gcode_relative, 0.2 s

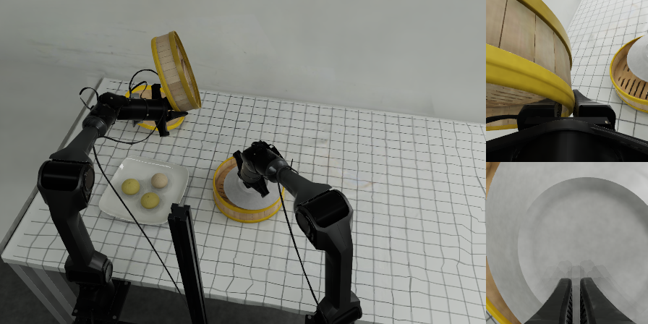R 352 -30 119, 35 15 -93, -63 -70 -35, 4. L 451 179 262, 59 -65 -48, -79 -35 -50, 12. Camera -411 -153 1137, 63 11 -77, 18 -98 0

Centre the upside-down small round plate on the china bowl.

T1 G91 G1 X-22.5 Y-27.4 Z-1.3 A2.8 B2.1 C-5.2 S2.9
T2 G91 G1 X0.0 Y0.0 Z0.0 A0.0 B0.0 C0.0 S0.0
